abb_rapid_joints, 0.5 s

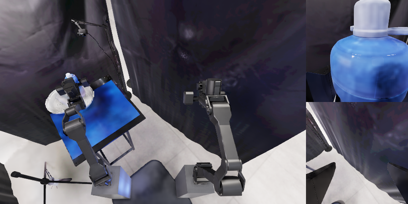R joints 0 69 74 -45 0 1, 349 -245 288, 76 1 -64, 0 -100 -2, 85. L joints 25 127 79 45 0 0, 569 514 170, 91 42 -5, 42 -91 0, 59. Camera -128 -12 951, 55 0 -84, -1 -100 -1
T_ROB_R: MoveAbsJ [0.4,69.4,74.1,-45.0,-0.3,0.8], vmax, fine, tool0;
T_ROB_R: g_MoveTo 85.5;
T_ROB_L: MoveAbsJ [24.9,127.0,78.7,45.4,0.0,0.0], vmax, fine, tool0;
T_ROB_L: g_MoveTo 58.7;

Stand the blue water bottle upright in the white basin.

T_ROB_L: MoveAbsJ [24.9,128.2,78.1,47.0,-0.1,-0.1], vmax, fine, tool0;
T_ROB_L: g_MoveTo 48.6;
